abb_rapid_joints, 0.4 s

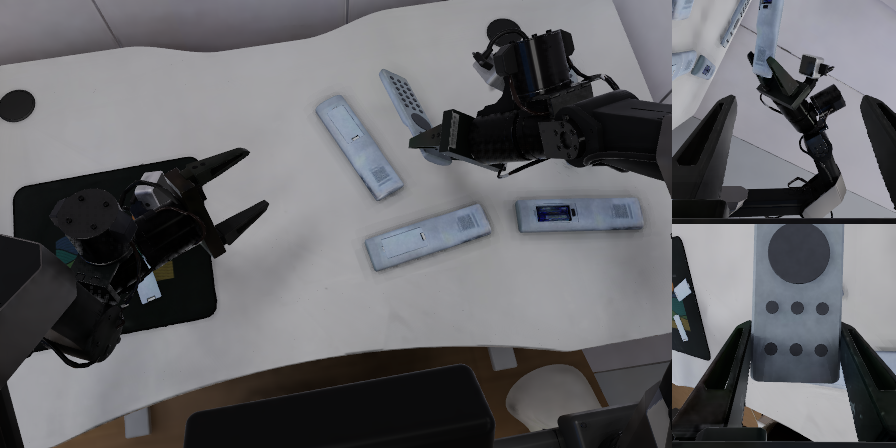R joints 11 112 -68 9 25 30, 403 -173 128, 35 54 -77, -9 -79 -60, 49. L joints -22 124 -32 -85 -38 -110, 377 63 161, 48 -87 -15, 49 12 86, 75. Camera 102 -1 778, 32 -5 -95, -15 -99 0
T_ROB_R: MoveAbsJ [11.4,112.0,-67.8,9.1,25.4,29.8], vmax, fine, tool0;
T_ROB_R: g_MoveTo 49.3;
T_ROB_L: MoveAbsJ [-22.5,123.6,-32.1,-85.0,-37.9,-109.5], vmax, fine, tool0;
T_ROB_L: g_MoveTo 75.1;

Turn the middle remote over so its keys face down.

T_ROB_R: MoveAbsJ [14.5,112.9,-68.6,6.2,37.0,44.4], vmax, fine, tool0;
T_ROB_R: g_MoveTo 34.7;
T_ROB_L: g_MoveTo 75.3;
